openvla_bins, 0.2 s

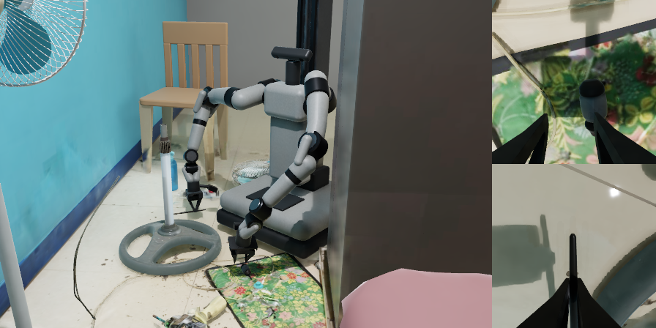R -234 210 2242, 6 98 18, 27 16 -95, 6. L -22 358 1813, -11 83 55, 98 0 20, 39. Camera 1021, 0 -94 -34

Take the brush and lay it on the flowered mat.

150 111 111 105 131 111 0 111 103 134 137 141 151 115
